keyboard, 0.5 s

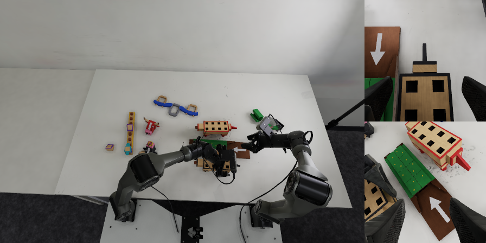R 297 869 368, -63 73 28, 62 25 74, 59. L 202 919 274, 59 81 -5, -8 0 -100, 92. Camera 996, -1 88 48, 100 1 0

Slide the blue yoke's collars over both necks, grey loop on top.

L> a26 r54 w33 i2 q7 l2 x9
